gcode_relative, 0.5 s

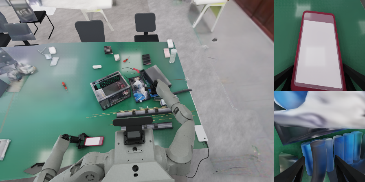R 759 -220 65, 18 17 -97, 98 -1 18, 52. L 288 448 16, -3 -76 -65, -100 2 3, 83. Camera -99 -12 1382, 56 -3 -83, -8 -100 -2

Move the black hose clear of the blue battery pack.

T1 G91 G1 X-1.0 Y2.9 Z-6.8 A0.0 B0.0 C0.0 S52.1
T2 G91 G1 X-4.9 Y-0.2 Z0.4 A-0.1 B1.1 C-0.4 S42.3
